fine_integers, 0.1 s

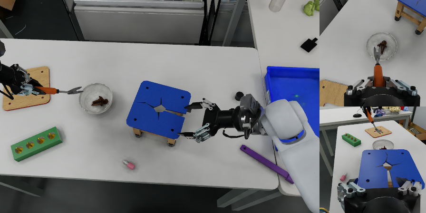R 494 -30 166, 16 81 -56, 98 -20 -1, 89. L 559 416 183, 21 -32 -92, -87 -49 -3, 21. Camera 167 14 896, 45 3 -89, 7 -100 0
49443,-3013,16625,-18163,-14796,-9581,8936,55850,41582,18307,25170,-14863,5258,2084

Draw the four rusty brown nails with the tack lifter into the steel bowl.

49645,-1714,16638,-18440,-14998,-9288,8978,55310,43593,17923,24907,-14151,6567,0
